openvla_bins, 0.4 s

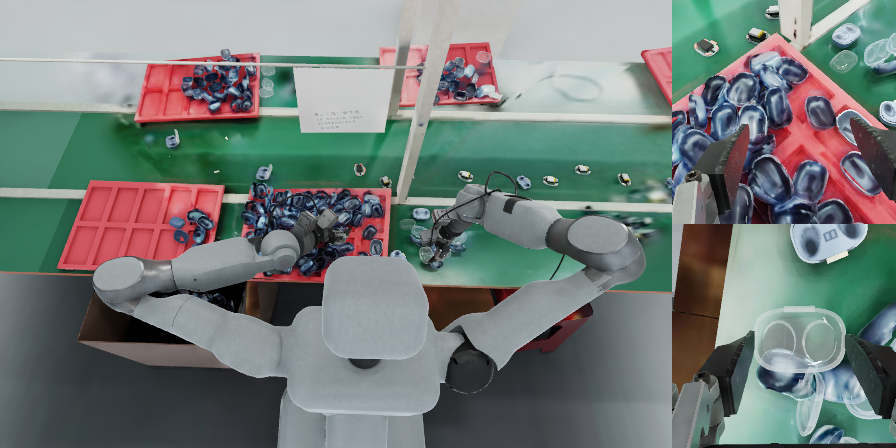R 303 99 1272, -20 51 84, -18 -86 48, 61. L 19 0 1192, 52 -20 83, 74 59 -32, 64. Camera 1247, 0 -47 -88

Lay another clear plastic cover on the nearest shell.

94 128 137 126 105 97 116 128 128 128 128 128 128 165
